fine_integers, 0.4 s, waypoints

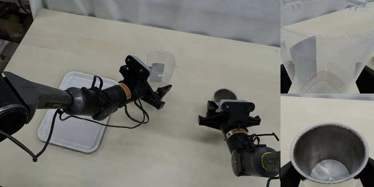R 423 -181 71, 86 24 -44, 27 -96 0, 69. L 428 21 120, 76 -49 -41, -54 -84 0, 79. Camera 14 -44 743, 49 14 -86, 27 -96 0
42266,-18067,7147,-25284,-3502,-15682,6915,42759,2129,12045,23123,-6887,14909,7911

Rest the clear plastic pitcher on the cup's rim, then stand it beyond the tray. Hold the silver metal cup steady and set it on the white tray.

42309,-18073,7628,-25132,-3536,-15970,2853,43008,1837,13312,22801,-6714,15226,3866
